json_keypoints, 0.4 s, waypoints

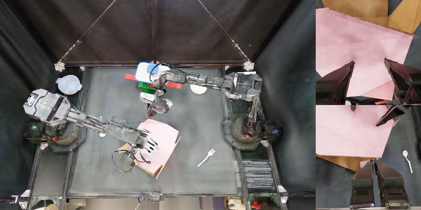R 24 30 172, -62 34 -71, 13 93 34, 0. L -90 45 152, 15 -10 -98, 57 83 0, 58. Camera -308 4 1033, 42 -2 -91, -2 -100 1
{"right": {"points": [98.7, -10.9, 256.5, 23.0, 20.9, 168.4, 25.5, 39.5, 175.3]}, "left": {"points": [-108.0, 57.6, 270.3, -68.4, 77.2, 152.1, -112.5, 12.8, 152.4]}}

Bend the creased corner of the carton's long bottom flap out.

{"right": {"points": [87.7, -9.7, 265.5, 12.4, 22.9, 177.4, 14.9, 41.5, 184.4]}, "left": {"points": [-105.0, 58.0, 263.4, -64.9, 80.6, 145.9, -108.3, 15.5, 144.6]}}
